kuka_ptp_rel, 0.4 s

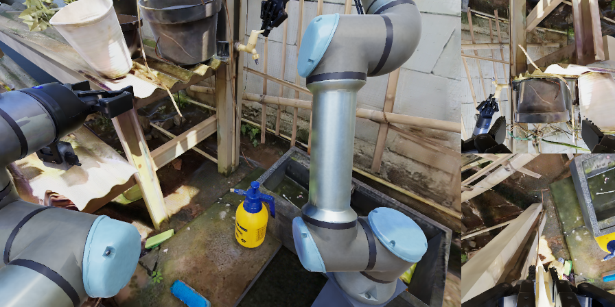R joints 63 -57 30 -64 -70 -119, 714 -414 735, 15 30 -94, -99 -2 -17, 17. L joints 50 -126 139 -183 -88 3, 408 149 758, 78 -60 -19, 62 79 5, 88. Camera -86 138 961, 68 -35 -65, -46 -89 0

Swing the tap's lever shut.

R: PTP_REL {A1 -0.57, A2 -5.47, A3 9.72, A4 -6.35, A5 0.60, A6 14.91}
R: GRIP(17.7)
